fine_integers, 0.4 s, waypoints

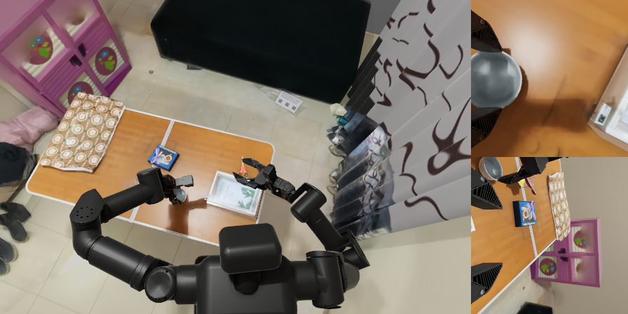R 449 3 242, 54 78 -32, 82 -57 -1, 69. L 376 302 34, 2 -14 -99, -99 -17 0, 72. Camera 32 32 1317, 39 -1 -92, -1 -100 1
44867,274,24176,-19381,-10023,-13867,6924,37598,30193,3350,23283,-19583,1614,7172

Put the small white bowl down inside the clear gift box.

44862,301,24171,-19381,-10021,-13867,7038,37712,30179,3531,23262,-19624,1669,3062
